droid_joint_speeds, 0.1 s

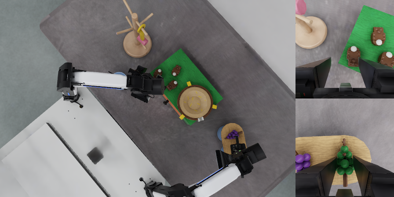R joints -14 106 93 -60 5 -159, 404 -421 134, 24 -16 -96, -57 -82 0, 32. L joints -44 102 90 -61 -32 120, 349 102 163, 51 20 -84, 36 -93 0, 54. Camera 176 -70 1286, 7 9 -99, 75 -66 0

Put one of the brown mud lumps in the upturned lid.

[0.00, 0.00, 0.00, 0.00, 0.00, 0.00, 0.68, -0.02, 0.06, -0.09, 0.23, -0.09, 0.12, 0.38]
